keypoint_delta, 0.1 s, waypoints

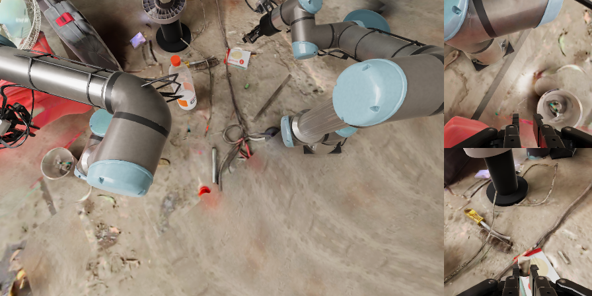R 112 808 684, -53 81 24, 58 13 81, 15. L -617 738 259, 13 99 8, -46 13 -88, 21. Camera 991, 1 97 26, 100 -1 0

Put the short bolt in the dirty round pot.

R438475439476472512452468492 L546490613506497470510503478
